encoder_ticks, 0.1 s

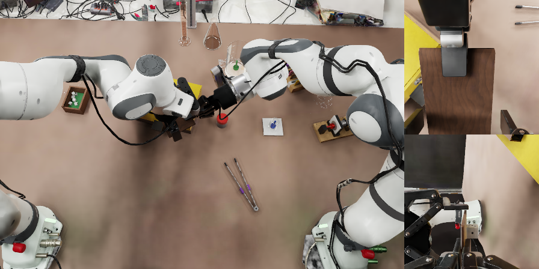R joints 29 19 8 -124 89 112 -53, 328 4 239, -42 87 -27, 12 -25 -96, 4. L joints -36 4 -23 -128 2 136 5, 296 60 218, 3 -8 -100, -90 -44 0, 88. Camera -198 -30 1184, 44 -1 -90, 2 -100 2
2381,2262,2137,637,3056,3323,1444,4,1643,2088,1787,593,2071,3592,2101,88

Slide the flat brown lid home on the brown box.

2382,2261,2138,635,3057,3320,1443,0,1643,2088,1787,593,2071,3592,2101,88
